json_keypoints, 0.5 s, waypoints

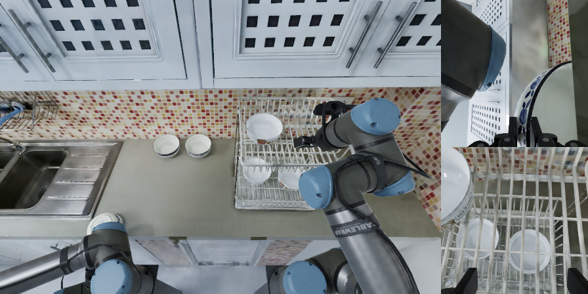R 374 -355 427, 49 2 -87, 3 -100 -1, 88. L 151 492 26, 51 -32 80, 84 0 -54, 16. Camera -80 -60 983, 63 2 -78, 1 -100 -2
{"right": {"points": [315.8, -357.5, 531.3, 372.6, -301.1, 427.0, 376.3, -408.6, 426.4]}, "left": {"points": [89.9, 529.8, -69.5, 166.6, 491.6, 16.4, 136.2, 491.7, 36.0]}}

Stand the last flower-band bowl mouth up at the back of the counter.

{"left": {"points": [90.4, 529.8, -36.0, 160.0, 492.0, 54.7, 143.2, 492.0, 65.4]}}
